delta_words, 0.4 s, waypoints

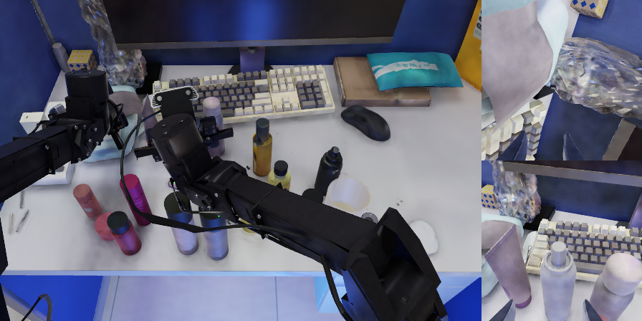R -117 539 495, -24 33 91, 97 -2 26, 47. L -281 583 602, -14 49 86, -29 -85 44, 28. Camera 710, -1 80 60, 100 1 0

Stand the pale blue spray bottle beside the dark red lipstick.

R right 2 up 5 tipaway 1 cw 1 tipleft 1 close 1 L right 1 up 3 near 1 tipaway 0 close 1
